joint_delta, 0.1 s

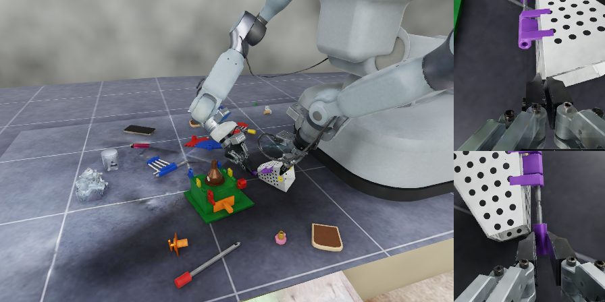R joints -27 68 -51 40 14 30 -65, 281 -46 29, -43 64 -64, 87 47 -12, 13. L joints 36 -42 63 -103 -42 31 -10, 219 51 70, 15 -41 -90, -90 -43 4, 3. Camera 642 747 584, -28 -83 -48, -95 31 0

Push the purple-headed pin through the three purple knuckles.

R498495499521498486505487 L486499517499488495492497
